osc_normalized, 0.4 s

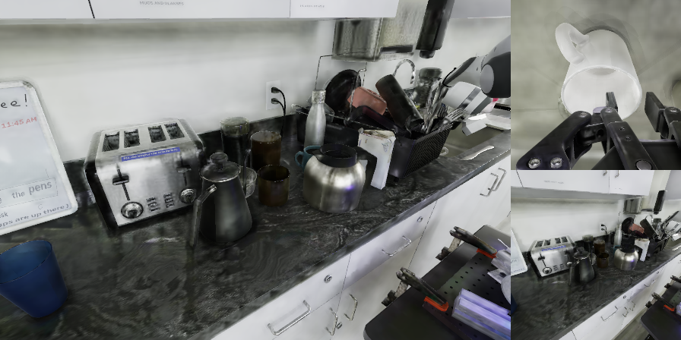R 541 -616 87, 33 -1 -94, 0 100 -1, 33. Camera 54 634 583, 75 -44 -50, -52 -85 -3

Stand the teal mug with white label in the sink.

[-0.071, 0.187, 0.503, -0.001, 0.029, -0.062, 0.23]
